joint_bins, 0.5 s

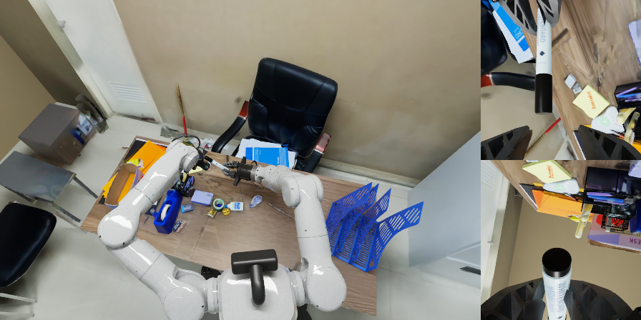R joints -160 92 99 -76 -36 47 -32, 575 84 195, 42 87 -25, -91 40 -13, 17. L joints -34 -46 29 -88 -10 -1 -59, 570 180 293, 49 -13 -86, -63 63 -46, 37. Camera -91 33 1284, 54 -3 -84, -8 -100 -2

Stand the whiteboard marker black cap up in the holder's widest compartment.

128 128 128 128 128 128 128 0 138 130 115 133 126 123 127 123
